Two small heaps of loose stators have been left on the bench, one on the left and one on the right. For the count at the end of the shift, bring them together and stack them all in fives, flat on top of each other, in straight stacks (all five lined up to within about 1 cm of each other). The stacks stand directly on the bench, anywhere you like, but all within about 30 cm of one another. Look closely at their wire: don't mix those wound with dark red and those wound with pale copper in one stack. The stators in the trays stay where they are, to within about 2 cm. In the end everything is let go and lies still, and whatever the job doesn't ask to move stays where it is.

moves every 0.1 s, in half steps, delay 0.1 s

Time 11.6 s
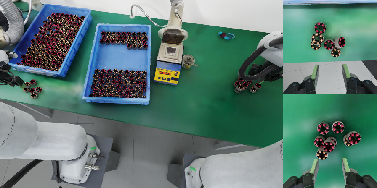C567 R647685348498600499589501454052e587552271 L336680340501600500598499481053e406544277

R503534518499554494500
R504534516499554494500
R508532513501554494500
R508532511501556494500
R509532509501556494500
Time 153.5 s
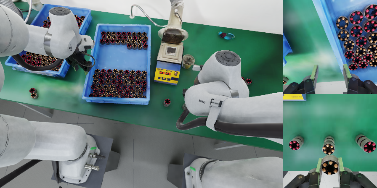C567 R559680317502600500599498483034e573542224 L412680361488599492594508467055e420542274

R492492499498506500490 L402500493503478495500
R492492499498506500490 L402500493503478495500
R492492499 L401500491505478495500
R492492499 L401500489505478495500
R492492499 L403502489503478495500
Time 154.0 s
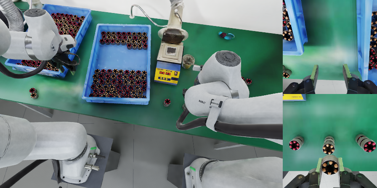C567 R559680317502600500598499482034e573542224 L394680359492599493598507484055e417542273

R492492499 L405502486503476495500
R494494499 L405502486503476495500
R496496501 L405502488503476495500
R499496504 L403502489503476495500
R501498504 L401504489503476495500
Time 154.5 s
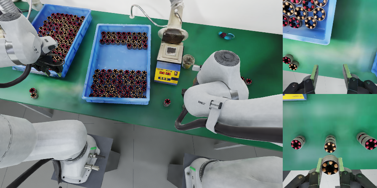C567 R557679316502600500598498481034e574542223 L377680355494600495600506501055e414542272

R503498504 L399506489503476495500
R503500504 L397510487503476493500
R503500504 L395514486503476493500
R503500504 L397516485501476496500
R503500504 L399530485501476496500
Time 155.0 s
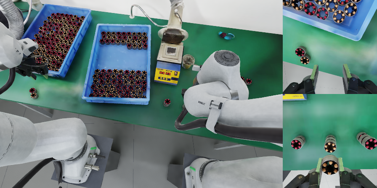C567 R557679316502600500598498481034e574542223 L360679350497600498598503518055e411543274

R503500504 L403542487501476496500
R503500504 L409550488501478496500
R501500506 L428546493500486498500
R501500504 L439544495500488498500
L445540498500490498500
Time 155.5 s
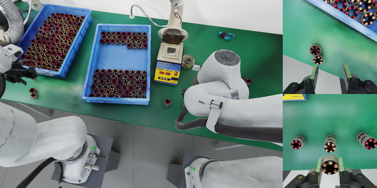C567 R558679317502600500598498480034e574542223 L347685346499600500595501532055e408544280

L449536498500490498500
L451534495500492498500
L455530497498494498500
L461526498498496498500
L464524500500496500500
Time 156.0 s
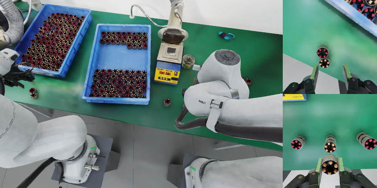C567 R557679317501600500598499480034e574542223 L342689345500600500592500539055e405546285

L466524501
L467524499500496498500
L467522499
L472520500
L476516504
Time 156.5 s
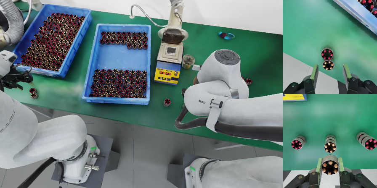C567 R557679317501600499598498480034e574542223 L339691344500600501591499542055e404547287

L481514505
L483512505
L484512504
L484512504
L486512504
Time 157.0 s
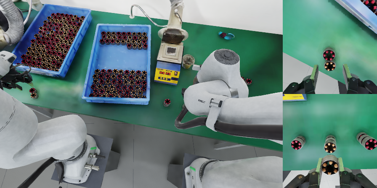C567 R557679317502600499598498480034e574542224 L338692344500600501591499542055e403547289

L493508505
L497506505
L499504504
L501502504
L501502504
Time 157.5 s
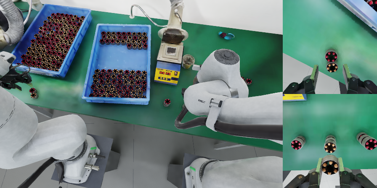C567 R557679317502600499598498481034e574542224 L337692344500600500591500541055e403548290

L501502504
L501502504
L501502504
L501502504
hold
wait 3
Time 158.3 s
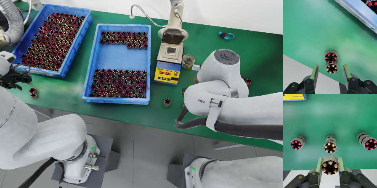C567 R557679317502600499598498481034e574542224 L337693345501600500591499541055e402549291

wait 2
R502520510 L500524502
R502536516 L499544504
R501544518 L497554505
R502550514 L490558503
R502548510 L488552504
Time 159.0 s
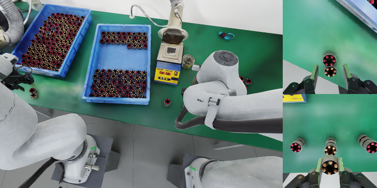C567 R558683318501600500598499480034e573542228 L338698345503600500591497541055e401550295

R501542508 L488544504
R499536508 L490536503
R499526506 L490524503
R499522506 L490520503
R499520506 L490518503
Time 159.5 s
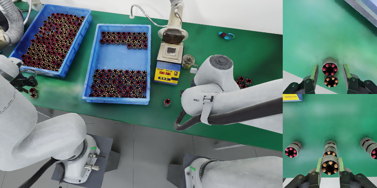C567 R558688318501600499598498480034e572542235 L337705345503600499591498541055e398554300

R499522506 L492518503
R499518504 L494514501
R500514502 L496510499
R500510498 L496504499
R500508498 L498498498
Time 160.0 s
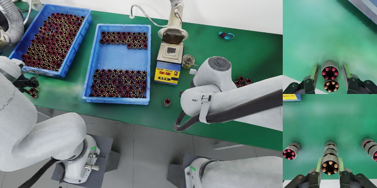C567 R558690318502600499598498480034e571542238 L337708345503600499591498541055e397555302

R500508498 L498498498
R500508498 L498498498
R500508498 L498498498
R500508498 L498498498
R500508498 L498498498
R500506498
R500504498 L501498496
R500502498 L503498495
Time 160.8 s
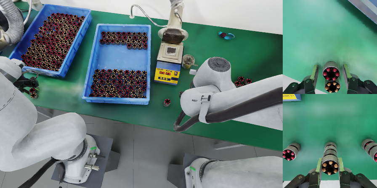C567 R558691319502600499598498480034e571542239 L337708345501600500591499541055e397555302

L504498497
L502496500
L502496500
L502496500
L502496500
L502496500
L502496500
L502496500
L502496500
L502496500
L502496500
L502496500
L502496500
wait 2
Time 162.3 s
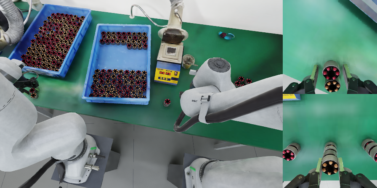C567 R558691318502600499598498481034e571542239 L337707345501600500591499541055e397555302

hold
hold
hold
R500500500500500502528 L500502500500500500460
R500500500500500502528 L500502500500500500460
R500500498500500502528 L500502500500500500460
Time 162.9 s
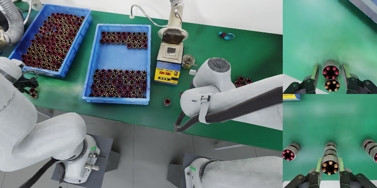C567 R558691318501600499598498481038e571542239 L337707345501600501591499541048e397555302

R500500498498500500520 L500502500500500500460
R500500498498500500510 L500500500500500500466
L498500500500500500466
L498500500500500500466
hold
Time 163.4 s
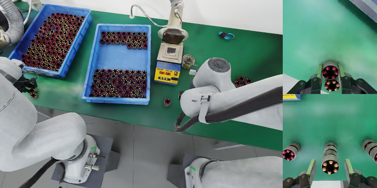C567 R558691318501600499598499481062e571542237 L337707344501600501591499541035e398554301

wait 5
R502474498 L498476500
R502448500 L500450500
R518420509 L509418505
R533402517502502502500 L525392504
R559420525504512501493 L552392510498500498490
R579448530504522499493 L573404515
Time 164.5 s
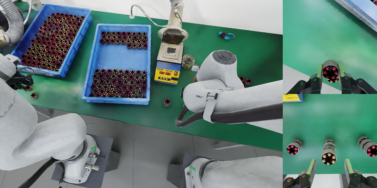C567 R560681320500600498598499480060e573542231 L337695347499600501592500539035e401550294

R594474532502530498495 L583420516498502498490
R600492535499532496500 L591436514497502496490
R603500539499534494500 L591446514498502498490
R603506541497534494500 L591452512498502498490
R604510543497536492500 L595464516498504498490
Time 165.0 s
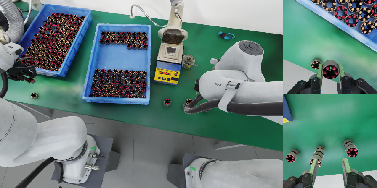C567 R575676325498600500592502462055e575542228 L351684352500600502594499534035e408544281

R606512544497536492500 L599476515
R604514547497536492500 L599484515496504499490
R606516546497536492500 L601492515
R607518548497538492500 L599494515496504501490
R607520548497538492500 L597494513
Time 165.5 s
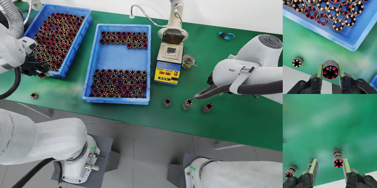C567 R591677331498600500583502444055e576542236 L369681356501600502596498529035e412543275

R605522549497538492500 L597494511496504501490
R605524549497538494500 L599494511496504501490
R603526549497538494500 L597494510496504501490
R603528549497538496500 L598496507496502503490
R603530549497540496500 L598496507498502502490
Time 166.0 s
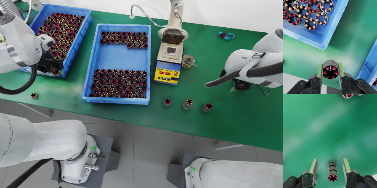C567 R608678337498600500569501428055e578543246 L387681360502600501597498524035e415542273

R601532549497540496500 L596496506498502502490
R601536549497540496500 L596494504498504502490
R601538549497538494500 L598494503
R600540547495538495500 L598494503498502502490
R602542547495538497500 L599496501498502500490
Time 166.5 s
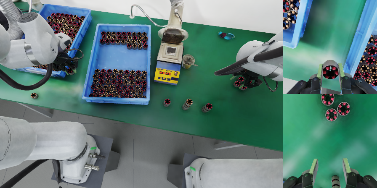C567 R624681344499600500552501414055e581546258 L405681362501600501598499519035e418542271

R602544547495540497500 L599496499498502500490
R602544543495538497500 L599496497498502500490
R599548541495538497500 L602496494500502500490
R597548542496540499500 L604496492500502498490
R597550540494540499500 L604496492500500498490
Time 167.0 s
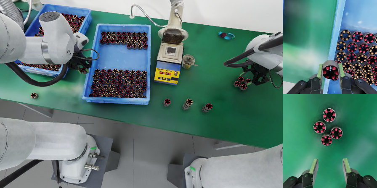C567 R640685351499600501532501405055e585551270 L423681362500600501599500512035e421542271

R589548537494536499500 L604496490500500498490
R580548534494532499500 L603498488500500498490
R572546532496528499500 L603498486498500498490
R560542525496524499500 L603498484498502498490
R554538520496522499500 L605498484
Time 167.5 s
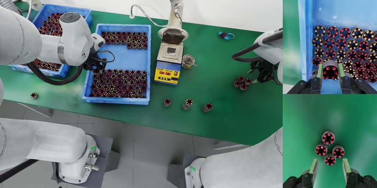C567 R652690356499600501515501401055e589557279 L441681360500600501600500507035e423542270

R547536517494520501500 L603498484498500498490
R534530511496514501500 L605498484498500498490
R525528506496510501500 L605498484498502498490
R517524504496508501500 L605498484
R512522500496508501500 L606500482498502498490
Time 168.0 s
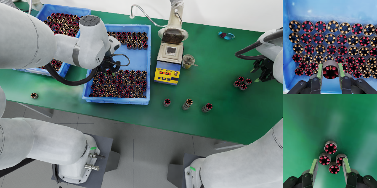C567 R657692358499600500510500400055e591561283 L458680356500600502600500502035e426542270

R512522500496508501500 L608502479
R512522498496506499500 L606504478496502499490
R512522498496506499500 L608506475
R512522498496506499500 L607506473496500499490
R512522498496506499500 L607506473494500499490
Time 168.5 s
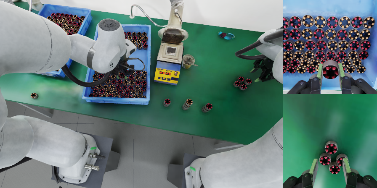C567 R657691359499600500509501400055e591561283 L475680351500600503600500497035e428542270

R512522498496506499500 L609506469494502499490
R512522498496506499500 L608506467494502499490
R510522498 L606506466494500501490
R510516498 L605506462494500501490
R506508499 L605506460494502501490
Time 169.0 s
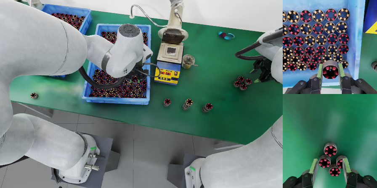C567 R658694358499600499507499400055e591562284 L492680344501600503600499492035e432543272

L601508458494502501490
L599508457494502503490
L599508457494502503490
L597506457495502505490
L596508455495502505490
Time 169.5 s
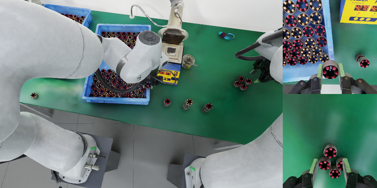C567 R658694358499600499506499400055e592563285 L509680335503600502599498487035e436543274

L596510455495502505490
L590512456496502503490
L570512469
L561516473497500505490
L553518478
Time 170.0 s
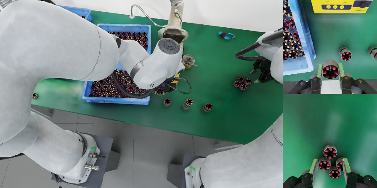C567 R658695358500600498507498400055e592563285 L522680327503600501598498483035e440545277

L549518478
L545518479497498505490
L542516483
L536514486
L533512489
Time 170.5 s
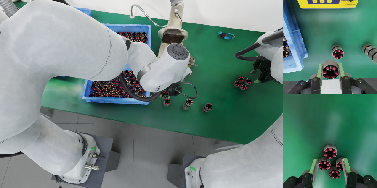C567 R658695358500600498507498400055e592563285 L527682324502600501598498481035e443546280

L531512489498498502490
L530512487
L530512487
L527510492
L523510494
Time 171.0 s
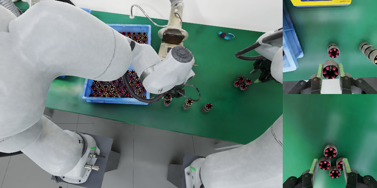C567 R658694359500600499507499400055e592563285 L530683322502600501598498480035e444547281

L520508499
L516508500
L516508500
L516508500
L516508500
L516508500
L516508500
L514506500
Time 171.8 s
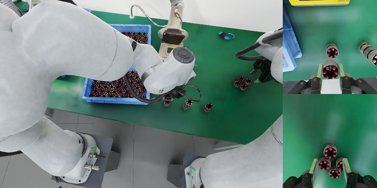C567 R658694358500600498507498400055e592563285 L531683322502600501598498481035e445547282

L510506498
L504502499
hold
hold
L496498501
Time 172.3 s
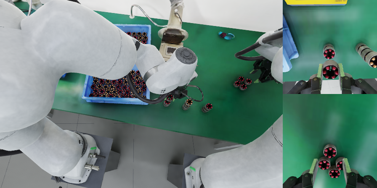C567 R658694358500600499507499400055e592563285 L533684322502600500598498482035e446548284

L496498501
hold
hold
hold
R501526504 L501518506
R501546506 L506534511
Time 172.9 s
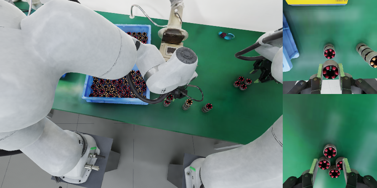C567 R658694358500600499507499400055e592563285 L532684322501600500598499482035e447548285

R501556508 L508540513
R505564509 L510544511
R507562509 L511542508
R508556511 L513538504
R508548511 L513532504
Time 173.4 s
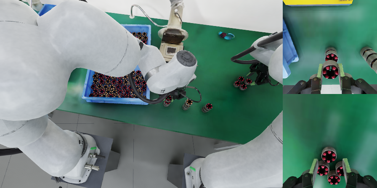C567 R657702357500600498507498400055e593565287 L532691323499600500598501482035e449550288

R508538513 L512524502
R508534515 L511520504
R509532517 L509518505
R509532517 L509518505
R506528515 L507514503
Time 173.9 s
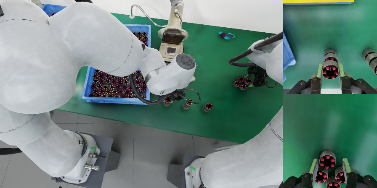C567 R657706357501600497507497400055e594567289 L532694323499600500598501482035e451552291

R506524513 L506510501
R506520513 L504506501
R506516511 L502504500
R506514511 L502504502
R506514511 L502504502
R506514511 L502504502
R506514511 L502504500
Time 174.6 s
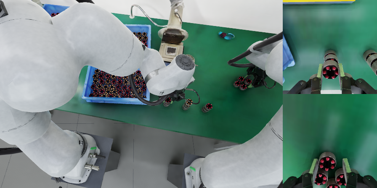C567 R657707357501600498507498400055e594568289 L532695323499600500598501482035e452552291

R505514509 L502504500
R507512509
R507508507
R505504507
R505500505
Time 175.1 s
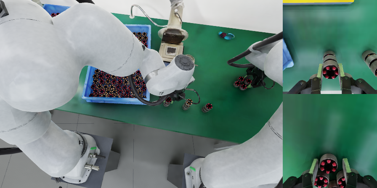C567 R657709358500600498506498400055e594569290 L533696323501600500598499482035e452552292

R505500505
R505500503
R505500503
R505500503
R505500503
R505500503
R503500504
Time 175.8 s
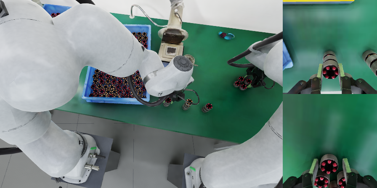C567 R657709358500600499506499400055e595569290 L533696323501600500598499482035e452552291

hold
hold
hold
hold
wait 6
R500500498500500502460 L500500500498500502528
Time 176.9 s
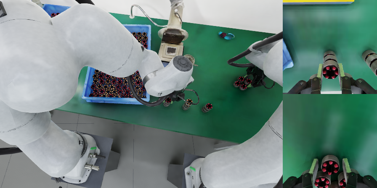C567 R658709359500600499507499400055e595569291 L532696323501600500598499482035e451552291

R500500498500500502460 L500500500498500502528
R500500498498500500460 L500500500498500502528
R500500498498500500460 L500500500498500502520
R500500498498500500466 L500500500498500502511
R500500498498500500466
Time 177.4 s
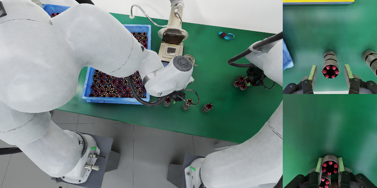C567 R658709359500600499507499400035e595570291 L532696323501600500598499482062e451552291

R500500498498500500466
hold
hold
hold
hold
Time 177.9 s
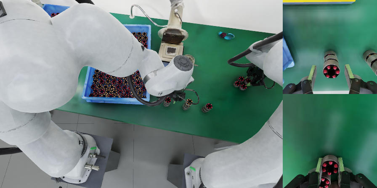C567 R658709359499600499507499400035e595570291 L532696323500600500598500482062e451552291

hold
hold
R500474498 L502478498
R500450498 L502452498
R489418492500498500490 L487424508
R473392484500494500490 L472402518
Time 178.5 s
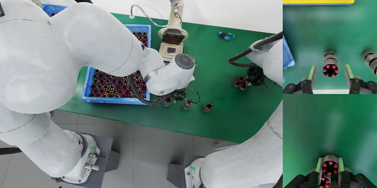C567 R658706359499600498507498400035e594568289 L533692323500600499598500482062e450551289

R451398469502484500490 L445416537502502498493
R430416454502476500490 L424438548502502498493
R418440442502470500490 L411466550502500500495
R413454434500464500490 L402486547
R413460434502460500490 L402496547
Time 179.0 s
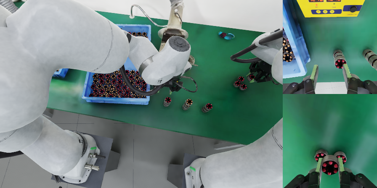C567 R650694355499600497520497402035e589559281 L523681332500600500598500482055e442546282

R418460440504460497490 L406498545
R420460441506460497490 L404498545
R419458444506460497490 L403498543
R419460446508460499490 L405498543
R417460448508460499490 L405496541
